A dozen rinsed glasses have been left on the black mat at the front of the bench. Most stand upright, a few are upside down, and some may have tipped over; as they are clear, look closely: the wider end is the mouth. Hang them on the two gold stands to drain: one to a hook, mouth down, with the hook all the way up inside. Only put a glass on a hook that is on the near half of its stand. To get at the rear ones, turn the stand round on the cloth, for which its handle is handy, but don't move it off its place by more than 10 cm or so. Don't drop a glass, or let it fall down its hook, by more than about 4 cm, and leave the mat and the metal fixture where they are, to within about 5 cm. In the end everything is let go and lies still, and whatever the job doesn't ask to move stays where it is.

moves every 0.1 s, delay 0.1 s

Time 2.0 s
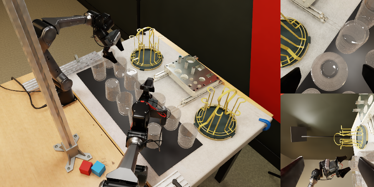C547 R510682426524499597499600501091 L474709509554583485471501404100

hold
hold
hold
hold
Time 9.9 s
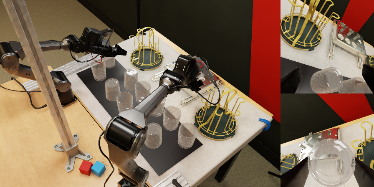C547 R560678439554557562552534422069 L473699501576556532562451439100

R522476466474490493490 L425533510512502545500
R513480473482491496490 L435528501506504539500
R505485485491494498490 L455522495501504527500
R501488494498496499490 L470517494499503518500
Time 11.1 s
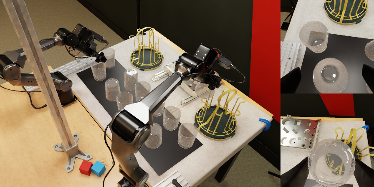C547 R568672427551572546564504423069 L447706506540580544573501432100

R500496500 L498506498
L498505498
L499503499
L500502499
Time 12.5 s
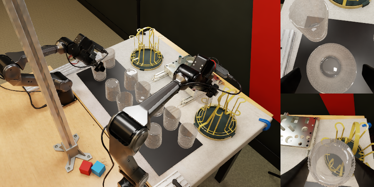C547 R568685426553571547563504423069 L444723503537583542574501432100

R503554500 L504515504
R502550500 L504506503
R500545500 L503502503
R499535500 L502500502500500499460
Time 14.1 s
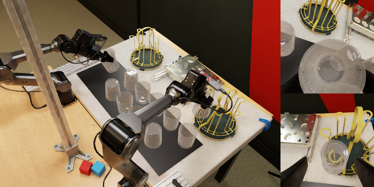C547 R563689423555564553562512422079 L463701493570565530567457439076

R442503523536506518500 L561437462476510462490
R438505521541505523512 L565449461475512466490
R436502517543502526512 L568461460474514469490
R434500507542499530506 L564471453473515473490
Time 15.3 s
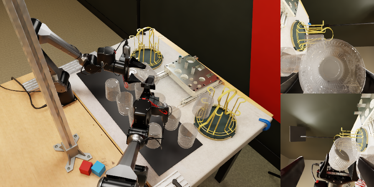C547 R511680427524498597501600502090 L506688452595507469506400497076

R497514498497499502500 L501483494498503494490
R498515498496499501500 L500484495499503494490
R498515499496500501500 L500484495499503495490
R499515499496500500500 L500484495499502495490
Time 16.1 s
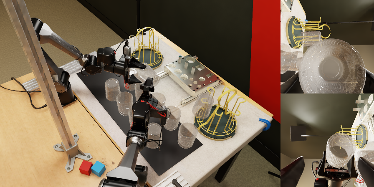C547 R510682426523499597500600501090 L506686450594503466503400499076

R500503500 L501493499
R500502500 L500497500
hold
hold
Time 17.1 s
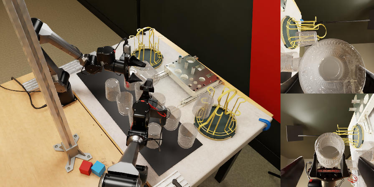C547 R510685429523503597500600497090 L506684450594501466501400499076

R509489541505505500500
R509489535505504500500
R507487521505503500500
R505489511504502500500
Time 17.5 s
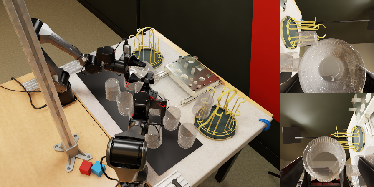C547 R512687441525504597500600496090 L506684450594501466501400499076

R503490504504502500460
R503490502504502500460
R503494501502502500460
R503497501501502500460
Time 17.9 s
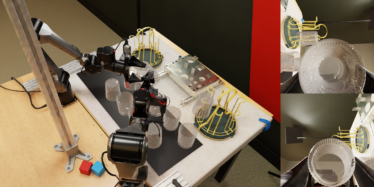C547 R512685443525501597500600499069 L506684450594502466502400499076

R503497501501502500460 L500499500500500500525
R502497501501502500460 L500499500500500500525
R504497498 L491499505500500500520
R505495495 L483504511
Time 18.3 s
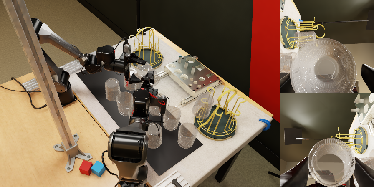C547 R512686443526502596500600498069 L506682450594500466500400499098

R514494490498501496490 L474509520503499503500
R525494486495502491490 L469513528507496504500
R537491493484502480490 L481523533519491508500
R544486502476502471490 L495533535530488512500
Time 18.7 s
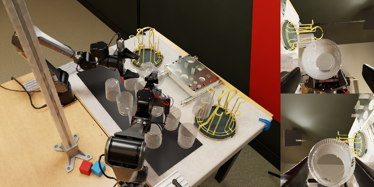C547 R520686440532508595507599490069 L498679459595499469497400492100

R546472502472498466490 L504546536539487518500
R546462496472496465490 L507549538544487521500
R542457483471493467490 L503549539547490524500
R538457474471491470490 L498550538548493528500
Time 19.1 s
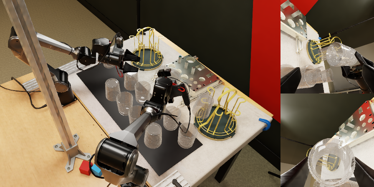C547 R535681440537528589536584459069 L499687467597520483510412454100

R536460466470488472490 L490551537548497532500
R535463463470485473490 L484551536548500535500
R541470462469481474490 L478548532544505536500
R547478463468477475490 L474545529541508536500
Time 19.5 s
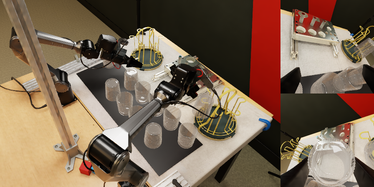C547 R550671429538549578562549439069 L498697479588548505530454417100

R554489462469473478490 L475538522531508532500
R558496461472470481490 L477532516524507528500
R550498464479472486490 L482526510514504520500
R540498467486475489490 L486522506507502514500
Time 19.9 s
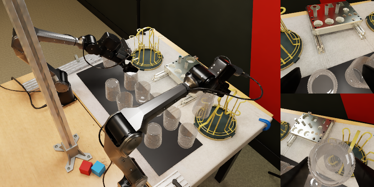C547 R573670414530571564587507452068 L493704486573566519528497404100

R522495478494482493490 L489519503502500510500
R510491487499487496490 L491518502501500508500
R501488496502492498490 L492517502500499508500
R497487501504495498490 L492517501500499507500
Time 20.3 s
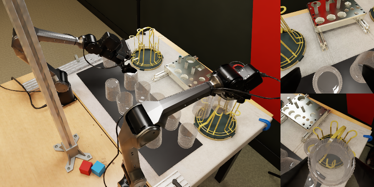C547 R580672407524575561593500464068 L492704486572567520527500404100

R495487502504497499490 L492517501500499507500
R496487502504498499490 L493514501500499506500
R496487502505498499490 L494511500500500505500
R496488502505498499490 L496508500499500503500
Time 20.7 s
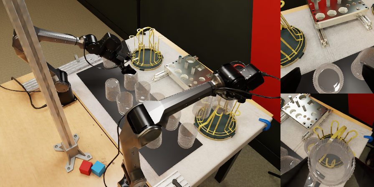C547 R580671407523575562594499466068 L491707486569570520528501404100

R496490502504499499490 L498505500
R497491501 L499503500
R498493500
R500496500
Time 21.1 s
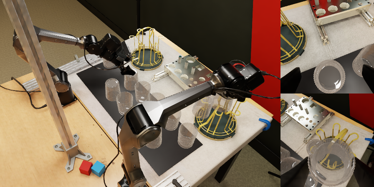C547 R579669408522573564594500467068 L490708487567571520528501404100

R501498500
hold
hold
R502505500500504499490 L500502501
R503511499500508499490 L500506502
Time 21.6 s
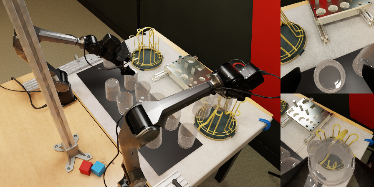C547 R579668408523572565594500467068 L490709487567571520528501404100

R504529496501518498490 L500522503
R505545493501526498490 L501535505
R505554496500522498490 L502543503
R505554500500515499490 L503543501
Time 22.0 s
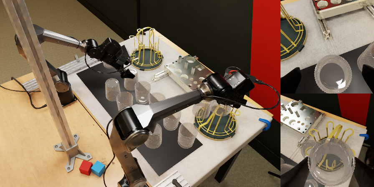C547 R580679406538570560585499447068 L489719488565573521529502404100

R505553504499507499490 L504526499
R504552505499503499490 L504510499501501497500
R503547504 L504499499501501497460
R502546502 L504497499500501498460
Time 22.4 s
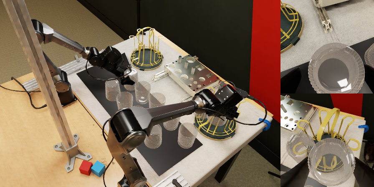C547 R580693407542569559582498443068 L489727489566572521529502404092

R502538501 L503497499500501499460
R501530500 L502495499500501499460
R501521500 L502478500500501499460
R501514500 L502461502500501500460
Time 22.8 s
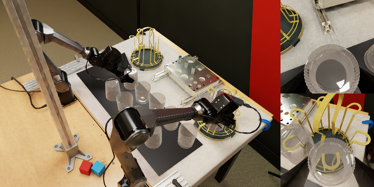C547 R580703407542569559582498443068 L489726488566572521529502404070

R500511499498502500514 L502442516501501501490
R500510499498502501511 L503427531502501500490
R496501494498502501508 L498420542502501500490
R491494489497501502500 L492419545501502501490
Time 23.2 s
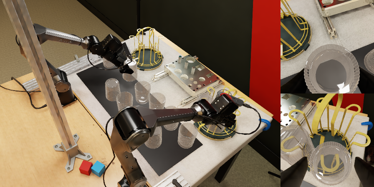C547 R581702408543567560582498443078 L489709497562575521529503404070

R488480484497502503500 L490422547501502501490
R487470481496502505500 L491425548501502501490
R497465491495507509500 L498434554
R506466502494511514500 L504442559500502500490
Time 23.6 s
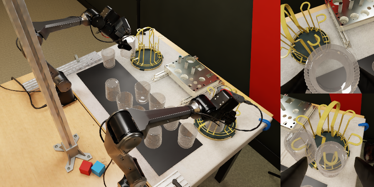C547 R578690405543569558581498442078 L486686515560577522529504404070

R515474518492517520500 L506452563
R519484529489522524500 L506458563
R516495533487524524460 L503467552
R512500532486525522460 L500473540
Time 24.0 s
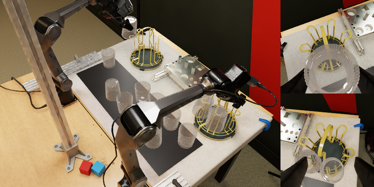C547 R586677415540579546567510426063 L488676537558578521529503404070

R505506524486521518473 L499480522501502498490
R501509518487518514492 L500483509501502498490
R498511508490512509500 L502485501501502497490
R498512502492508506500 L502485498501502497490
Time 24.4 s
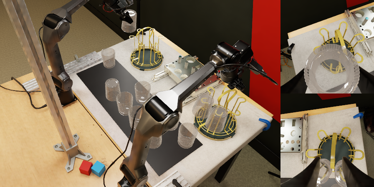C547 R588675424535588532550511414037 L488674544558579520529503404070

R499512497493505504500 L502485497502502497490
R499512496494503503500 L502485497502502497490
R499512496495502503500 L502485498502501496490
R499512496495501502500 L501487498502501497490
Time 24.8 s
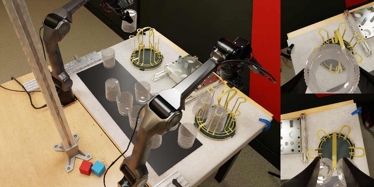C547 R588675424535589529547511412037 L488673544558579519528503404070

R499512496495501502500 L501490498
R499512496495501502500 L500492499
R499511496496501502500 L500495499
R499508498497500502500 L500498499
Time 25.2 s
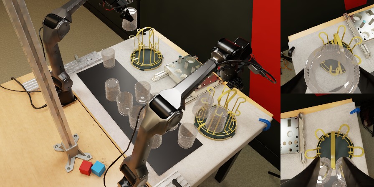C547 R588677424534590526546509412037 L488671544560577520527504404070

R499505499
R499503499
hold
hold
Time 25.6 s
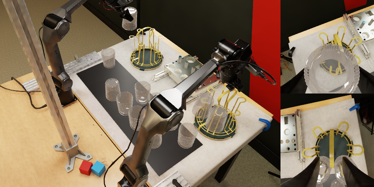C547 R588678423533591525546508411037 L488671544560577520527504404070

hold
R501503501 L500506500500498500490
R502507502 L501512500500496500490
R504520504 L501529499500491500490
R507529507 L502543498501486500490
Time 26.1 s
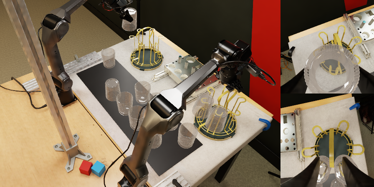C547 R588681423531592524546508411037 L488673543560577522530504405070

R510530509 L502552499501488500490
R511526510 L502553501501491500490
R509515508 L503552503501495499490
R506509505 L503550503502497499490
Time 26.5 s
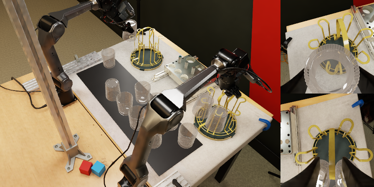C547 R590690425531592524546508411037 L488689541557578527538503408070

R504504503501500498464 L503545503
R503501502501500498464 L503541503
R503500502501500499479 L502533503
R502498502501499499500 L502527503
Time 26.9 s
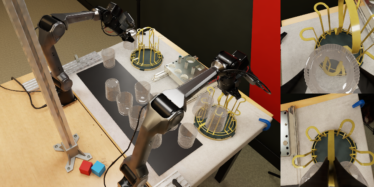C547 R591692425532592524546507411004 L488704541558577528539504408070

R502498502499495498500 L501517503
R502498502498491496500 L501511502
R502498503495483494497 L500507502500498501514
R502499503492476492497 L500506501500498501508
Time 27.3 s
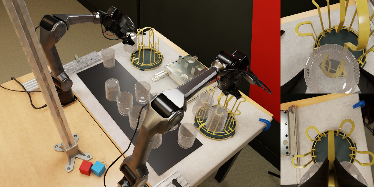C547 R591692426532591524549506413004 L489707542558576529539505408071

R502498503489468490497 L495498499499498501506
R502498502487463488497 L491490496
R502498502486460487497 L486476490499499502500
R501498502485458487497 L483466485498500502500
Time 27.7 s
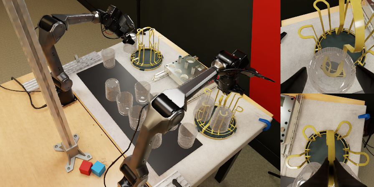C547 R591692427533591525574492433004 L488703541559575530539505408079

R501498502485458487497 L495467472498505503500
R500498501485458487497 L508472461497509503500
R500498501485459487497 L525482444497514504500
R499499501485459487497 L536488432496518504500
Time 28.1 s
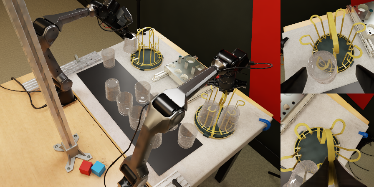C547 R591692427533591527593474473004 L488690533561575527535505406079

R499499500485460487497 L538491424496520505521
R499498500485460487497 L534492423497519505521
R499498500485461487497 L529494424497518505510
R499498499485461487497 L526496425498517505500
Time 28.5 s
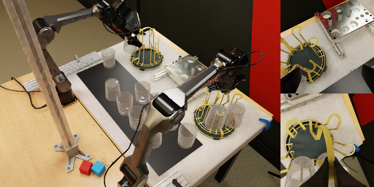C547 R591692428532590528591462516004 L501684507564576510510504401098

R499498499485462487497 L528503430498516506500
R498498498485463488497 L531509434499515506500
R498498498487466489497 L536521438499514506500
R499497498488469490497 L540530440499513506500
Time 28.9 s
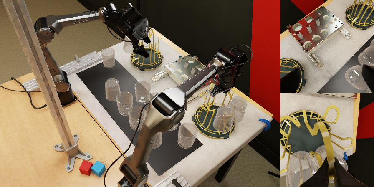C547 R590693428531591528570458557004 L513681480563578494487503401099

R499497497490476491497 L541536439500513506500
R499497497492480493497 L542537437500512505500
R500497497494487495497 L538537432501512504500
R500497497496491496497 L535538429501512504500
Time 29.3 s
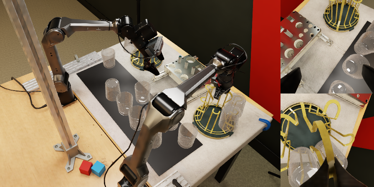C547 R590693428531591528555458572004 L525690461558580485472502404099

R500497497497494497533 L529540425501512503500
R501497497497496497533 L524542423501512503500
R498491496498497498523 L517539431501511503500
R496485495 L512535440501509503500
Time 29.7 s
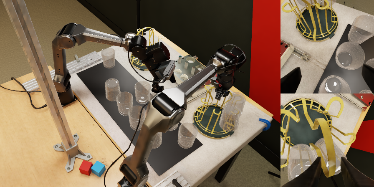C547 R590693428532591527549460577034 L534701435553581475456501410099

R491470493 L507527460501505503500
R488458491 L504520475502502502500
R489460491 L502514490
R491469492 L501511498
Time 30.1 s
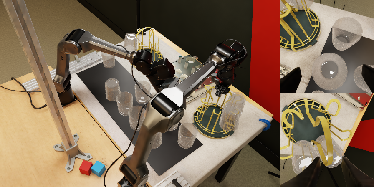C547 R588683426532591528549459577036 L536707420550582471449501414099

R494484495 L501509501
R496494497 L500510501
R498497498 L500510501
R498497499 L500510501
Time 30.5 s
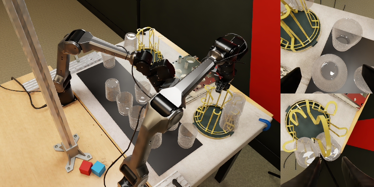C547 R587679425532591527549459577036 L536707420551582472449502414099

R498497499 L499509501
R499497499 L499506501
R499497499 L499503501
R499497500 L499502500
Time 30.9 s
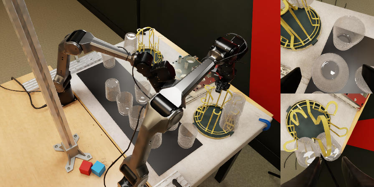C547 R586679425532591527549460577036 L536709420550582473450502413099

L499502500
L499502500
hold
hold
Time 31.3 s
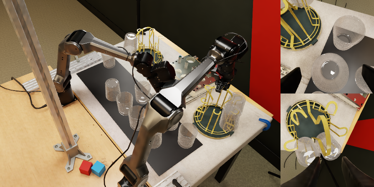C547 R586679425532591527549460577036 L536709420550582473450502413099

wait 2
L499508501
L499514501
L499530501
L500543501
L501545502
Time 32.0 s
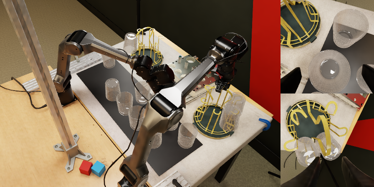C547 R586679425532591527549459577036 L535715421549583473450502413099

L501542502
L502524501
L503509501
R497499503504505501500 L500507502499500501460
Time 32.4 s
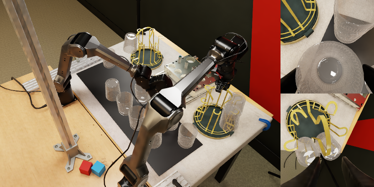C547 R586679425532591527549459577036 L536726420550582473450502413099

R494498506507509501500 L498507502500500501460
R486496514517520504500 L498505502500500502460
R481495522525528505500 L497503502500500502460
R475494525532534509500 L496486503499499502460
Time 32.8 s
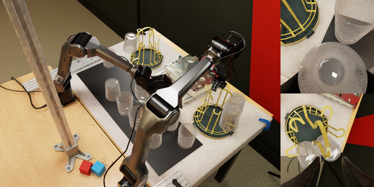C547 R582677427536588533562452562036 L536726421551582473450503413075

R471493527536535511500 L496470504498498501460
R468493524538534515540 L488454514487487499490
R466493522539533517540 L484439522477477494490
R464494518540531521539 L478432530467470490490
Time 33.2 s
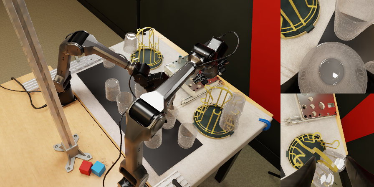C547 R571675434542576549583446512070 L531720424551582473460494408075

R463495515541529523520 L474433534462467487490
R461496512541526526507 L470441533458468486490
R460497508541524527500 L467447532456469486490
R459498504541522530500 L471453528454472486490
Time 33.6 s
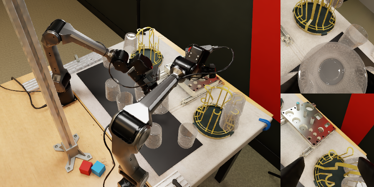C547 R558674438544561566590474464090 L520704435571562467495457410075

R458499501541519532500 L475457527453475486490
R458501496540516535500 L482460525452479486490
R458502493540514536500 L486460524451481485490
R457504488539511538500 L487457520452486485490
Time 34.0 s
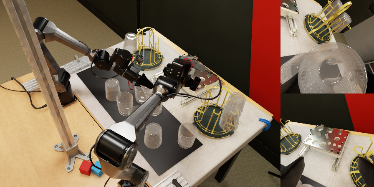C547 R543675436541544580579527444090 L512698444586537466514417445075

R457505485539508540500 L486454517453490483490
R458507481538505542500 L486457512462495484490
R458508477537502543500 L486461509470498486490
R459511474535499544500 L491468505482500489490
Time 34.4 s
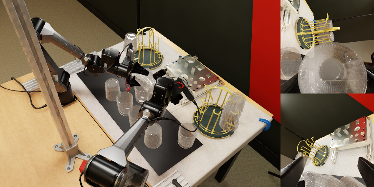C547 R529678430535524591549578461090 L507690449593512466509401490075

R460513471534497545500 L495474503490500491490
R464511479528495539500 L498478502497501492490
R469509487523494532500 L499481501499501493490
R475503501514496519500 L499482501500501493490
